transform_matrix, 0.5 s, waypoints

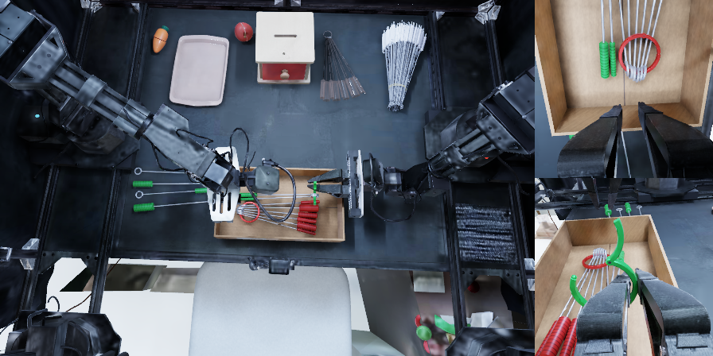R -136 -71 97, 0 100 -9, 100 -1 -2, 3. L -173 108 108, -5 -14 -99, -100 -3 5, 13. Camera -312 20 831, 25 2 -97, 4 -100 -1
right matrix: 0.017 1.000 0.004 -0.136 0.085 -0.006 0.996 -0.071 0.996 -0.017 -0.085 0.097; gripper: 0.003
left matrix: 0.037 -0.998 -0.047 -0.173 -0.989 -0.030 -0.143 0.108 0.141 0.052 -0.989 0.108; gripper: 0.013

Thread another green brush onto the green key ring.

right matrix: 0.017 1.000 0.003 -0.136 0.087 -0.005 0.996 -0.071 0.996 -0.016 -0.087 0.097; gripper: 0.000
left matrix: 0.136 -0.991 -0.002 -0.176 -0.991 -0.136 0.013 0.220 -0.013 0.000 -1.000 0.048; gripper: 0.014
